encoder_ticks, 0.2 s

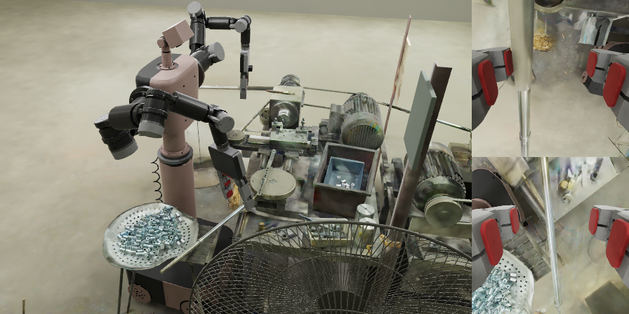R joints 23 74 132 79 -60 46 -17, 394 -213 188, 21 9 -97, 87 -47 14, 106. L joints 64 -41 110 102 52 94 -11, 92 695 201, -1 0 -100, 22 -98 0, 106. Camera 851 -1469 1318, -29 77 -56, 94 35 0
2313,2895,3552,2948,1360,2574,1858,106,2772,1585,3294,3205,2639,3121,1926,106

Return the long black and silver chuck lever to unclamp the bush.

2313,2895,3552,2948,1360,2574,1858,106,2772,1577,3277,3238,2627,3114,1881,106
